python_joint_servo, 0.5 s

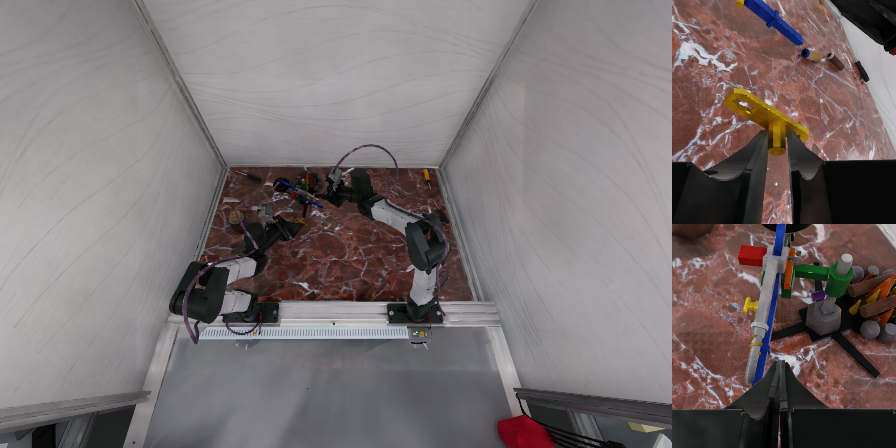R joints 30 108 76 11 -33 -15, 417 42 184, 39 87 -29, 92 -39 6, 0. L joints -15 74 15 51 22 -43, 309 142 138, 80 -59 -14, -33 -62 71, 11. Camera -178 4 964, 51 -1 -86, 0 -100 1
right.servo_j([0.528, 1.882, 1.318, 0.200, -0.584, -0.262])
right.gripper.move(0.000)
left.servo_j([-0.253, 1.294, 0.260, 0.884, 0.392, -0.753])
left.gripper.move(0.011)

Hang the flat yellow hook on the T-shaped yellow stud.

right.servo_j([0.530, 1.886, 1.321, 0.200, -0.580, -0.267])
left.servo_j([-0.360, 1.498, 0.347, 1.244, 0.201, -0.829])
left.gripper.move(0.000)
